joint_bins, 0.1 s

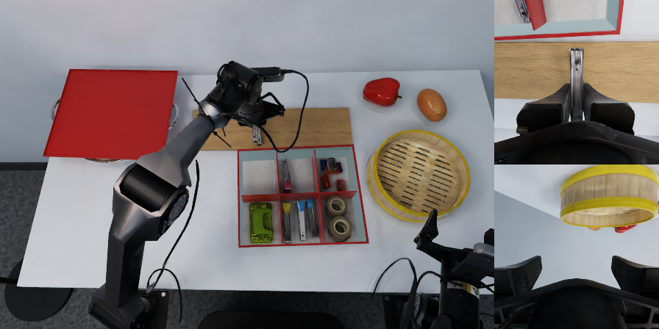R joints -24 1 1 9 20 -9, 169 -360 155, 89 -35 -29, 37 93 -1, 98. L joints -31 125 -113 0 69 -29, 431 44 109, 18 -8 -98, 3 100 -7, 12. Camera 10 15 854, 38 6 -92, 2 -100 -5

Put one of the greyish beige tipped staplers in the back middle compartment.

128 128 128 128 128 128 253 117 130 125 128 131 114 0
